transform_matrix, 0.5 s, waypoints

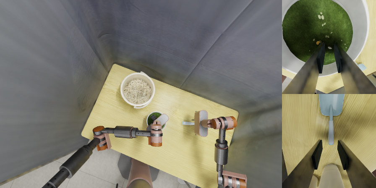R 528 -191 114, 0 1 -100, -96 -26 0, 31. L 457 31 110, 13 -11 -99, 86 -49 17, 17. Camera 420 141 1117, 17 6 -98, 34 -94 0
right matrix: 0.264 -0.964 0.002 0.528 -0.964 -0.264 0.007 -0.191 -0.006 -0.004 -1.000 0.114; gripper: 0.031
left matrix: 0.501 0.856 0.126 0.457 0.864 -0.490 -0.114 0.031 -0.036 0.167 -0.985 0.110; gripper: 0.017

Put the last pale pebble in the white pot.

right matrix: 0.264 -0.964 0.008 0.528 -0.964 -0.264 0.009 -0.191 -0.007 -0.010 -1.000 0.114; gripper: 0.030
left matrix: 0.491 0.862 0.129 0.460 0.871 -0.480 -0.110 0.038 -0.033 0.167 -0.985 0.135; gripper: 0.018
